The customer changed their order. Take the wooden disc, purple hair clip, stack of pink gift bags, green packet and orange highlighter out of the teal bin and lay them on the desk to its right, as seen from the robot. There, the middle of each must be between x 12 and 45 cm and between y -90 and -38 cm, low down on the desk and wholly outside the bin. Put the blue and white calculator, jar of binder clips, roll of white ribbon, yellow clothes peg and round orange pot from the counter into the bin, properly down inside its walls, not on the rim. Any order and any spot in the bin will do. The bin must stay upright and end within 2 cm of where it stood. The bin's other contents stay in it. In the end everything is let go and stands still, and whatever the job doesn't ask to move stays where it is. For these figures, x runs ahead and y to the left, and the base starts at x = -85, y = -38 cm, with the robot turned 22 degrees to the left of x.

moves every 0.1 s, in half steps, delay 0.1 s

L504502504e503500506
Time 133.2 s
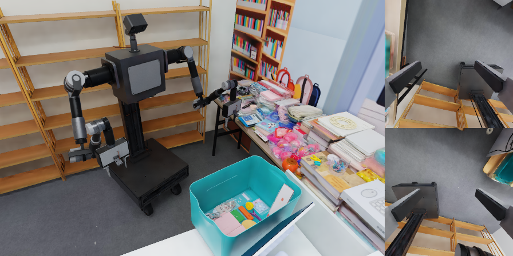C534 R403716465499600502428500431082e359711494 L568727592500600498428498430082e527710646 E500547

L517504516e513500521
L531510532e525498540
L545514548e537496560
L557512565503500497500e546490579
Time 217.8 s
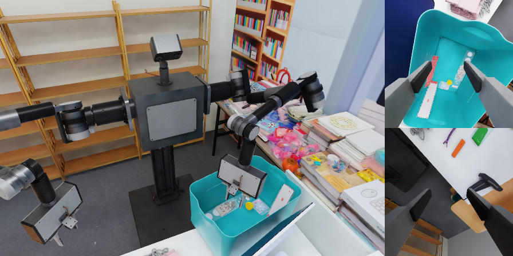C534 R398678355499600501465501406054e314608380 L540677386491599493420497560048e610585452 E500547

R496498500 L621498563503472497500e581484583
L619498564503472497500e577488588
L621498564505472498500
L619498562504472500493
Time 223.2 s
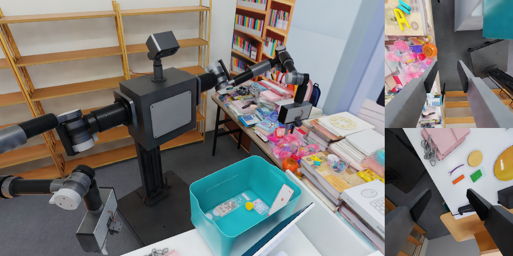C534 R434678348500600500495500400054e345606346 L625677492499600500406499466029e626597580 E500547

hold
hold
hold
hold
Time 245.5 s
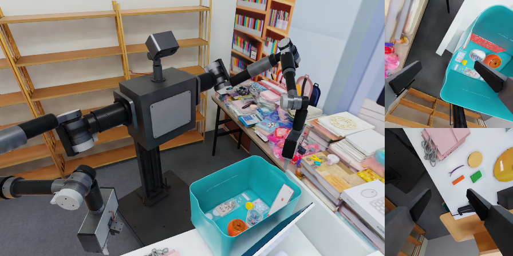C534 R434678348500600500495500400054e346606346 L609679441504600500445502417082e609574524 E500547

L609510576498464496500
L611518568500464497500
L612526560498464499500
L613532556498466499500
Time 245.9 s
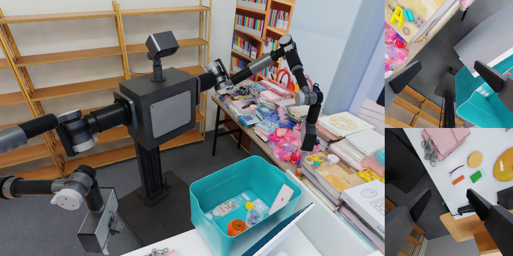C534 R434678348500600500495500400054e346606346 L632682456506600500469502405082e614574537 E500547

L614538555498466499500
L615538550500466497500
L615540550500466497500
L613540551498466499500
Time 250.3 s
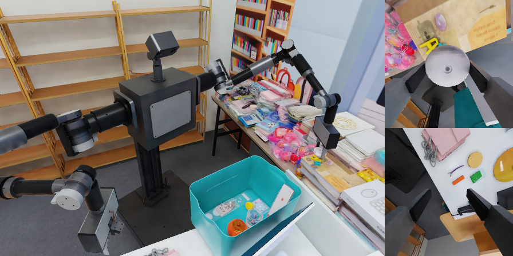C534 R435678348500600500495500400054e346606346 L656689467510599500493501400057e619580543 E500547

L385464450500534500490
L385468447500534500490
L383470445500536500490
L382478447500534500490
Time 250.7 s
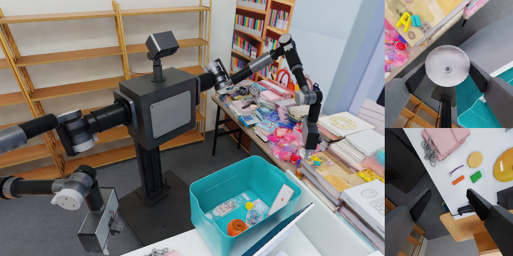C534 R435678348500600500495500400054e346606346 L631682456510599497468500405057e613572539 E500547

L380484446498532499490
L379492447498532499490
L379496447500532500490
L379498444500532500490
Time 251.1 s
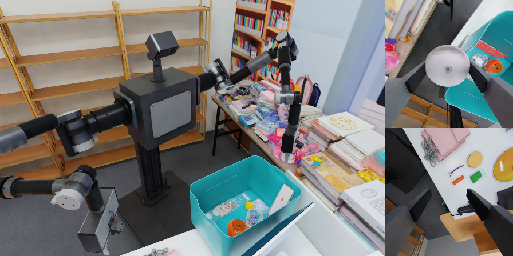C534 R435678348500600500495500400054e346606346 L605679444509599494446500416057e606567529 E500547

L379498444500532500490
L379498447500532500490
L378500449501532498490
L379506447501534498490
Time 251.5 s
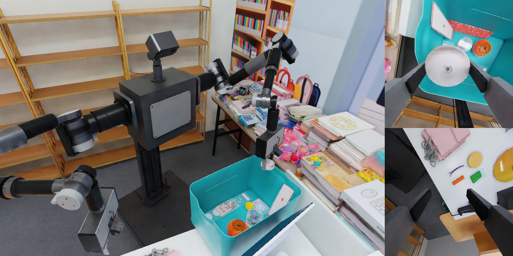C534 R435678348500600500495500400054e346606346 L578678433507599492427500432057e597566515 E500547

L379512447500536500490
L407558461500526500490
L434602472500514500490
L470622489e470544437
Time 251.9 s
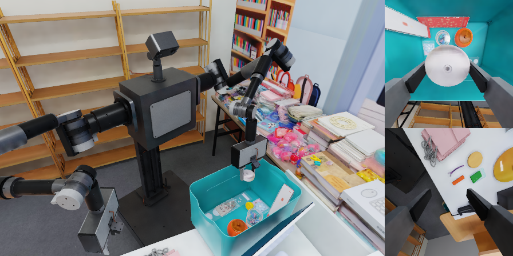C534 R435678348500600500495500400054e346606346 L556686422505599490414499449057e588570500 E500547

L493632502e478550443
L499634504
L500636506
L500634506
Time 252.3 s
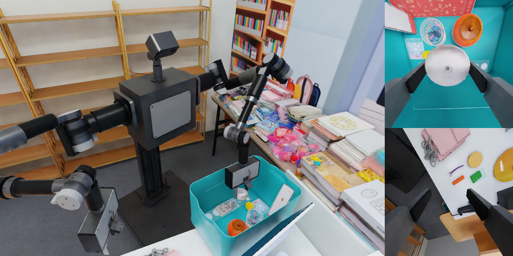C534 R435678348500600500495500400054e346606346 L554714421505599490413499450057e583581487 E500547

L500632506
L498612506
L499592507
L502562504e506554484
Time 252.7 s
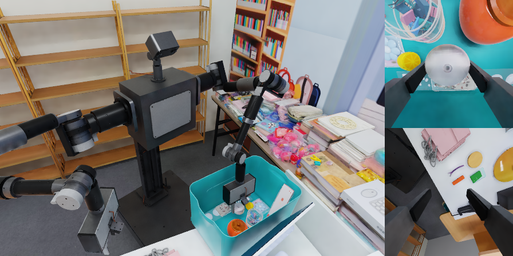C534 R435678348500600500495500400054e346606346 L554739421505599491413500450057e580596478 E500547

L500540503e514542493
L496526502
L500514500
L501506498500500500518
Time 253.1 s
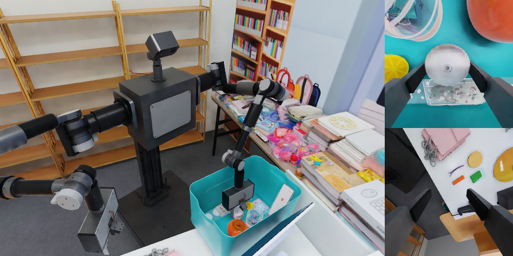C534 R435678348500600500495500400054e346606346 L554747422505599491413500450057e580603476 E500547

L500502500500500500518
L500500500500500500512
hold
hold
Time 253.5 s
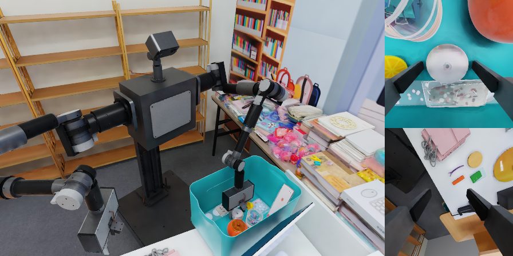C534 R435678348500600500495500400054e346606346 L554748421505599491413500450075e580603476 E500547

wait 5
L500484500
L500466500
L500436497
L501416498
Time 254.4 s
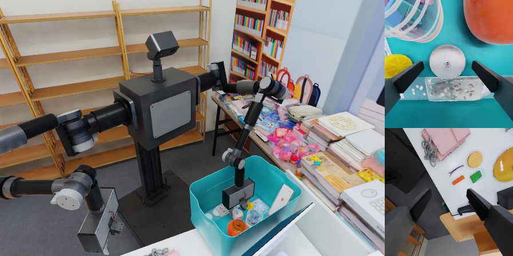C534 R435678348500600500495500400054e346606346 L554743422506599491413500450075e581600477 E500547

L501400496e525446538
L501388496e526442544
L500378497
L500370494
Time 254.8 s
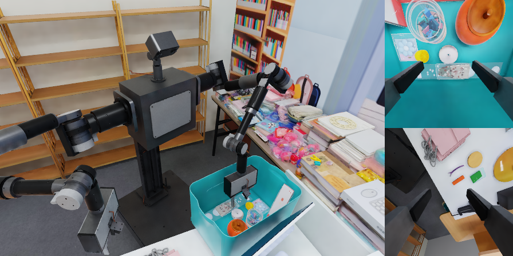C534 R434678348500600500495500400054e346606346 L554721422506599491413501450075e585588485 E500547

L501366493
L500366494
L516374509
L532380518
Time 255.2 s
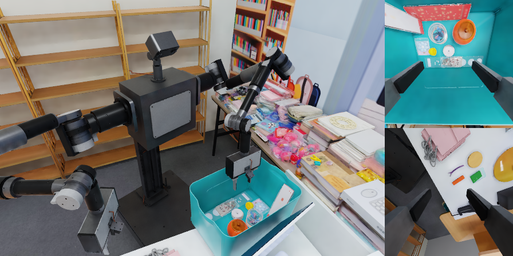C534 R434678348500600500495500400054e346606346 L554693422505600492413500450075e589575496 E500547

L569422536500500500493
L599462554502498501493
L609486566502498501494
L611496568500498503495
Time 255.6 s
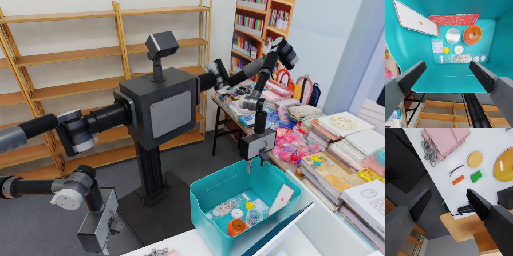C534 R434678348500600500495500400054e346606346 L570679432505600492413501450066e599570512 E500547

L612500569502498504494
L614502567502498501495
L611502568502498501493
L610502569502498501494
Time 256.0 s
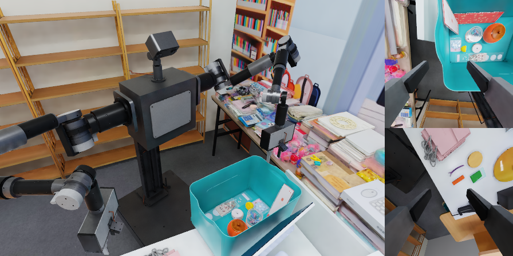C534 R434678348500600500495500400054e346606346 L594679446504600494413500450056e612573532 E500547

L612504566500498503494
L611510565502498504495
L613522562
L613530559502498501500
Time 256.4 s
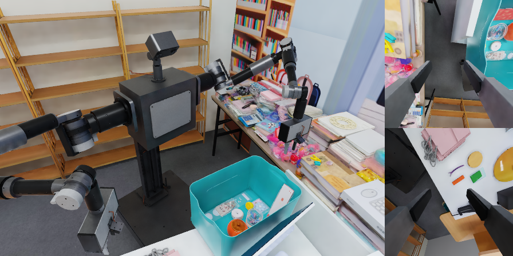C534 R434678348500600500495500400054e346606346 L618680461502600495413500451048e620580549 E500547

L610540554504498501500
L610548551
L608552549503500503500
L608552549505498504500
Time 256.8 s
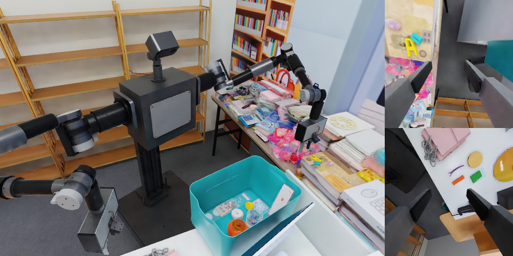C534 R434678348500600500495500400054e346606346 L643689472502600497413500450048e625589558 E500547

L598548543
L587542537
L561530527502500501500
L538520520
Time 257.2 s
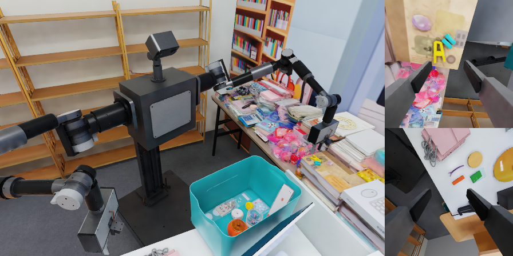C534 R434678348500600500495500400054e346606346 L663698481500600499414500450048e628596559 E500547

L517510507
L502504501e498496493
hold
hold
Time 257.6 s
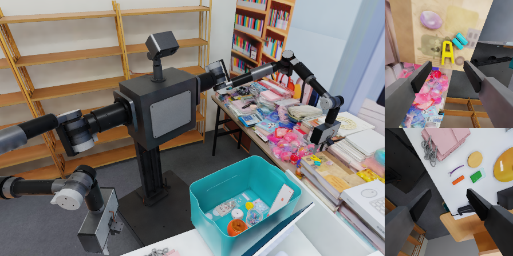C534 R434678348500600500495500400054e346606346 L666701483500600500414500450048e628598559 E500547

hold
hold
L501514498
L501528498
L502540501
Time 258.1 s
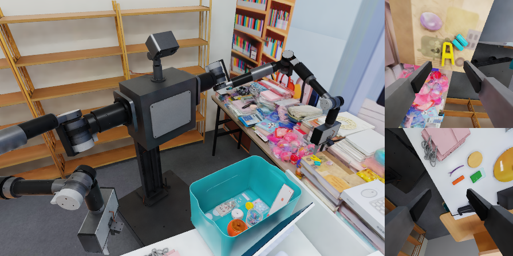C534 R434678348500600500495500400054e346606346 L666702483500600499414500450048e628598558 E500547

L502546501
L500540500
L499530502
L499520502
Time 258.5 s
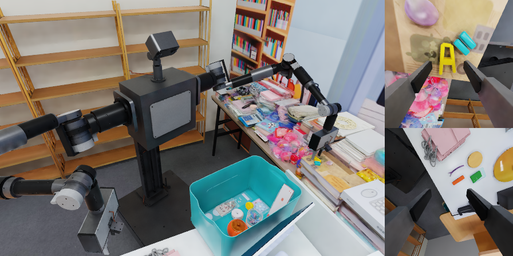C534 R434678348500600500495500400054e346606346 L666711483500600500414500450048e629601556 E500547

L500514500
L500510500
L499508502
L500506500502498501460
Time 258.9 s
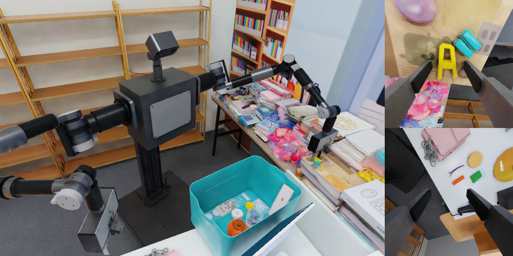C534 R434678348500600500495500400054e346606346 L666713483500600500414500450048e629603555 E500547

L500502500502498501460
L500500500500500500474
L500502500500500500474
L502502501500500500474
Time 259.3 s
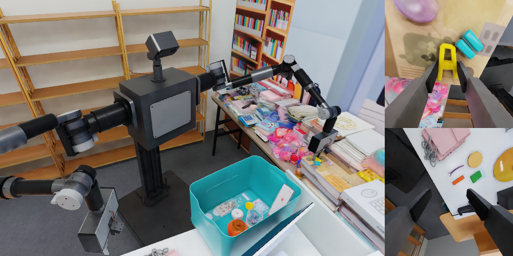C534 R435678348500600500495500400054e346606346 L667714483499600500414500449026e629603555 E500547

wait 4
L500482500
L498466499
L494444495
L487430494
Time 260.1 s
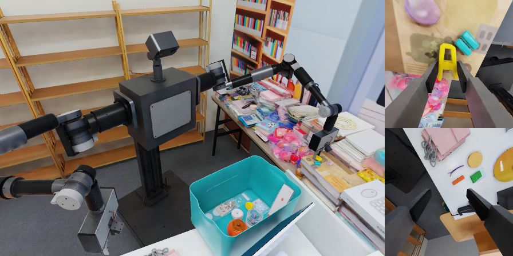C534 R435678348500600500495500400054e346606346 L666709483499600501414500450026e629601556 E500547

L450428475
L415430460
L398438453
L393446452
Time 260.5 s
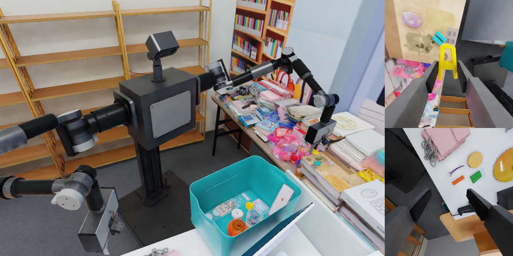C534 R435678348500600500495500400054e346606346 L653694477499600500414500449026e626592557 E500547

L391450452
L391450452
L390458449
L390466443
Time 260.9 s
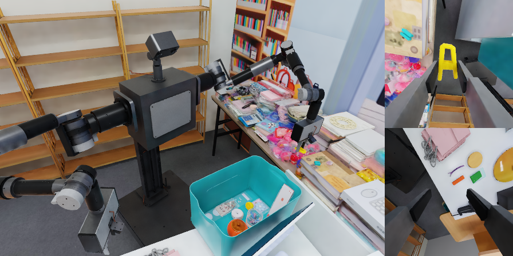C534 R435678348500600500495500400054e346606346 L629684467499600500414499449026e621583551 E500547

L387476441e463454433
L387484438e458458426
L388492436
L388498436
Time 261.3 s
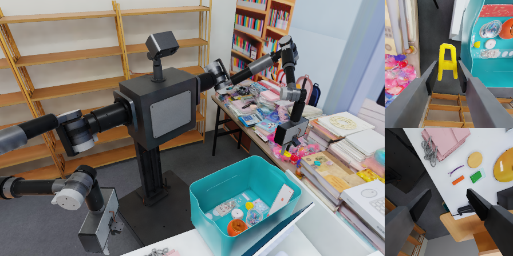C534 R435678348500600500495500400054e346606346 L605679454499600500414499449026e613574537 E500547

L385498437
L387500435
L387500435
L388500436
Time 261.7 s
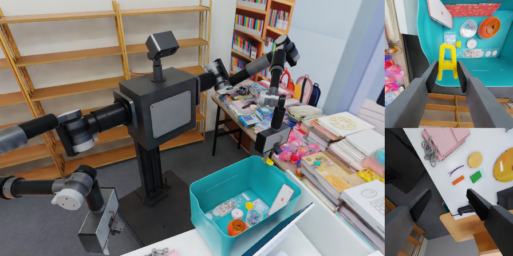C534 R435678348500600500496500400054e346606346 L580678440499600500414500449026e602570519 E500547

L385500437
L384500435
L388516436
L391530436
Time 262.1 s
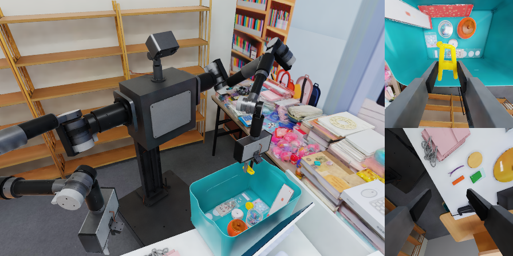C534 R435678348500600500496500400054e346606346 L556678426500600500414500449026e588569501 E500547

L412568452
L433600465
L464620484
L487630497
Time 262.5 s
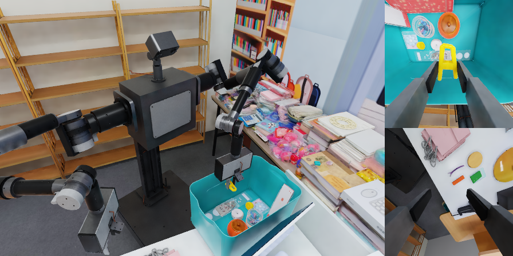C534 R435678348500600500495500400054e346606346 L539694415499600499414499450026e576578486 E500547

L497634503
L498634506
L500632506
L499630507e502596467
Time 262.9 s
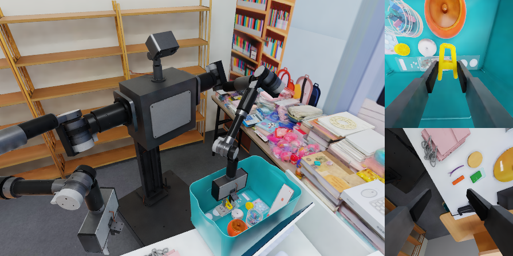C534 R435678348500600500495500400054e346606346 L538722415500600500414500450026e573592476 E500547

L499608504e508588475
L498590506
L499560504
L497538503
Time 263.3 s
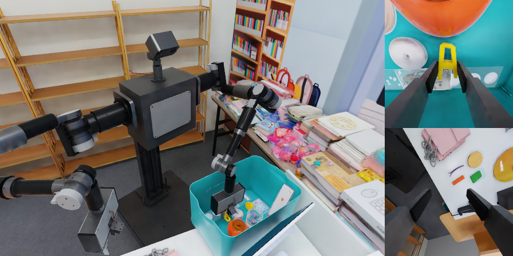C534 R435678348500600500495500400054e346606346 L538744416500600500414500450026e573608471 E500547

L499524502e516534500
L500514500e520532504
L497508500502500501518
L499504502500500500518
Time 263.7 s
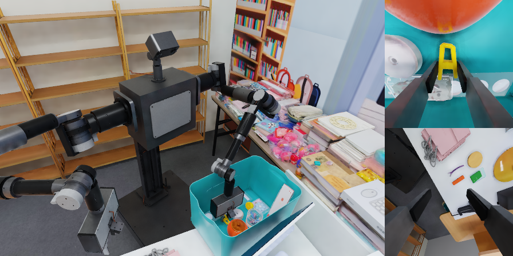C534 R435678348500600500495500400054e346606346 L538748416500600501413500450029e574614471 E500547

L500500500500500500512
hold
hold
hold
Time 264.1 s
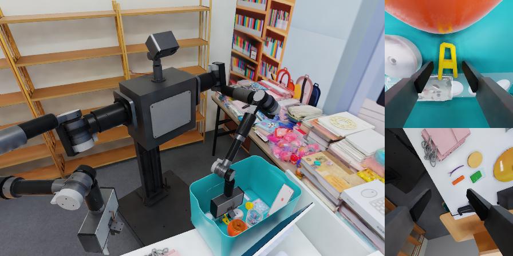C534 R435678348500600500495500400054e346606346 L538748416500600501413501450043e575614471 E500547

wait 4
L500484500
L500466500
L500440500
L500420500e527458521
L501402496e530452526
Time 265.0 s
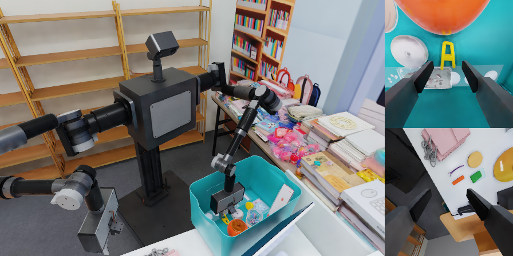C534 R435678348500600500495500400054e346606346 L538739416500600501413501450043e576608473 E500547

L497392495
L501380496
L500372497
L503370497
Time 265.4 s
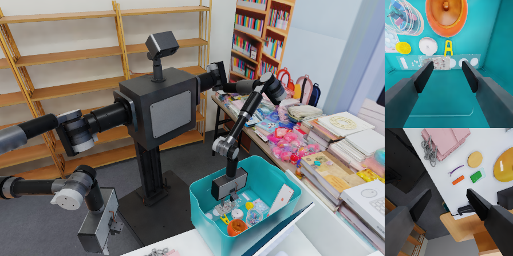C534 R435678348500600500495500400054e346606346 L538715416500600501414501450043e581596479 E500547

L504372498
L523376510
L543382521
L571408538497508497500
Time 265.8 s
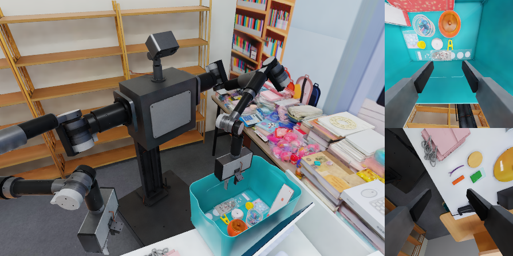C534 R434678348500600500495500400054e346606346 L541688418500600501413501450044e585582488 E500547

L590436552498518496500
L603464561500518497508
L609486563500516497508
L611496568500516497506
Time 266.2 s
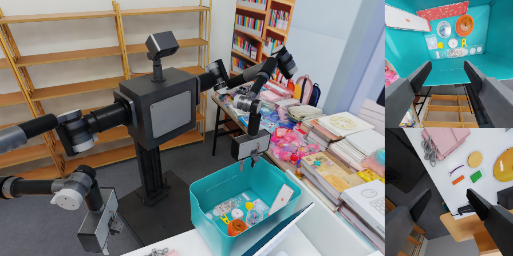C534 R434678348500600500495500400054e346606346 L561676429502600501408502461050e598576505 E500547

L611500568500514497500
L611502568500514497505
L608502568500514497500
L610500569501514498505
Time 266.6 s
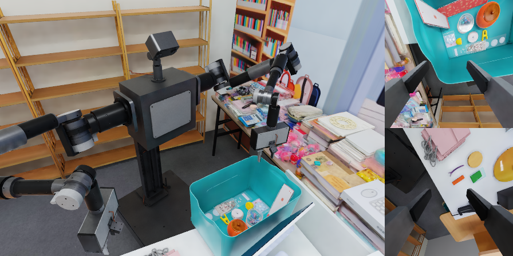C534 R434678348500600500495500400054e346606346 L584676444505600500404505474059e612579523 E500547

L608502568501514498500
L608502568500514497505
L610502569500514497500
L608502568500514497500
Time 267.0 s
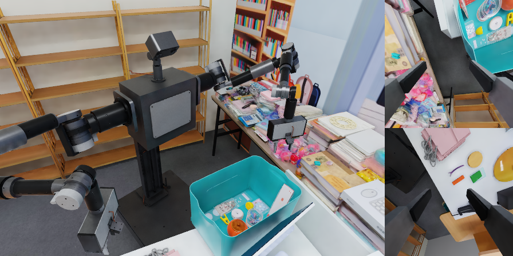C534 R434678348500600500495500400054e346606346 L608677459508600500401508486066e621584543 E500547

L608504568500514497500
L608504568500514497507
L610502569500514497507
L608502571500514497506
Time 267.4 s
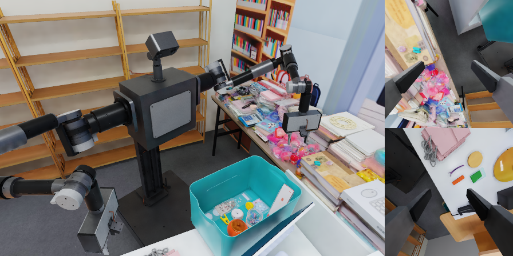C534 R434678348500600500495500400054e346606346 L631677474511599500401511500073e625591562 E500547

L607504569500514497500
L595504562500512497500e499520555
L583502554500510497500e497514543
L559502539500506500500
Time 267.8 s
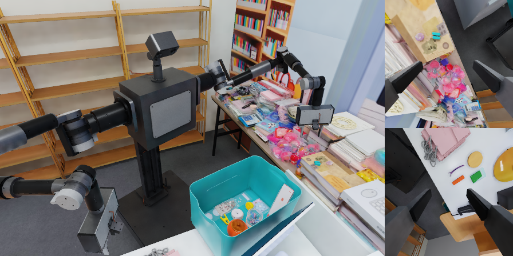C534 R434678348500600500495500400054e346606346 L653678488513599499401513511078e626597575 E500547

L538502523500504500500
L518500510
L503500503
hold
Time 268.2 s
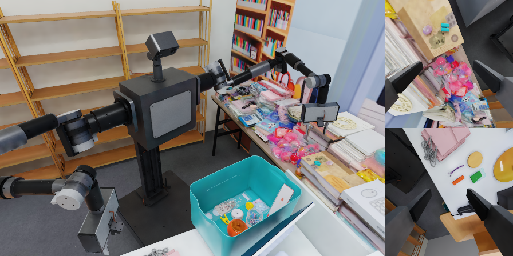C534 R435678348500600500495500400054e346606346 L660678492513599498402514514078e626599579 E500547

hold
B495500504
B490499508
B485499511
B482498513
B481498514
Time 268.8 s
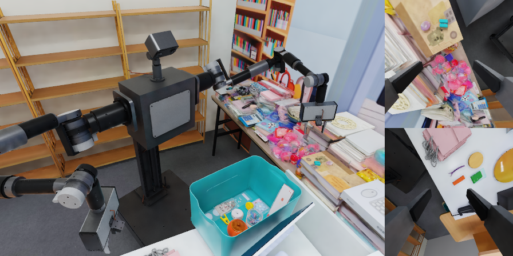C534 R435678349500600500497500400054e347606346 L659678496514599498402514513078e624599582 E500547

B481498514
B481498514
B481498515
B481498515
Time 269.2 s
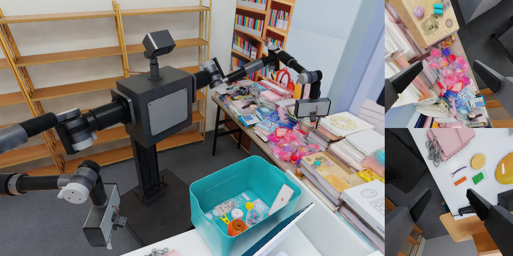C534 R436678352500600500499500400054e347606347 L656678505514599499401514510078e618599590 E500547

B481497515
B481497514
B481497514
B481498514
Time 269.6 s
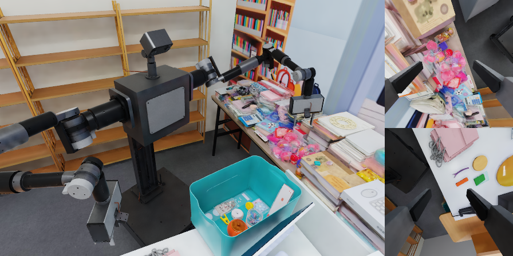C534 R436678355500600500502500400054e348606347 L652678514514599499401514507078e612599598 E500547

B481498515
B481498515
B481498515
B481497515
